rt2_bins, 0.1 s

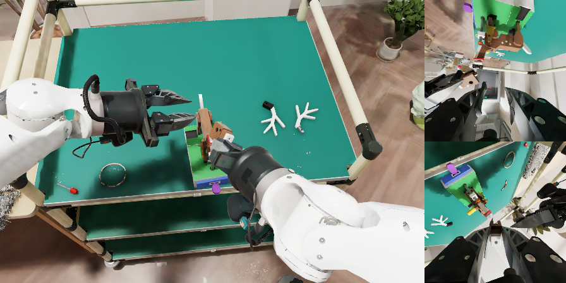R 487 -41 214, 81 37 -46, 0 78 63, 24. L 555 18 241, 28 -89 -36, 95 31 -5, 36. Camera 179 6 746, 51 -5 -86, -9 -100 1

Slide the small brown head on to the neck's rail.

0 126 127 125 118 117 126 255 126 128 127 124 141 131 146
